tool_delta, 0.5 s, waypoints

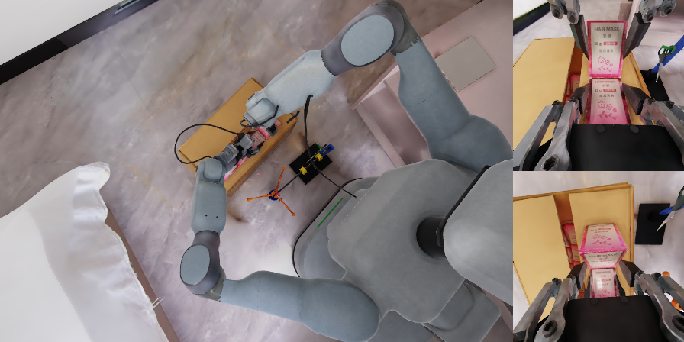R 41 1028 316, 8 99 10, 70 1 -71, 59. L 7 1055 283, 56 59 58, 70 2 -71, 59. Camera 1285, 0 99 13, 100 0 0

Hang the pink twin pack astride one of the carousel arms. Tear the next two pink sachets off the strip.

R509500492500500500460 L500500500500500500491
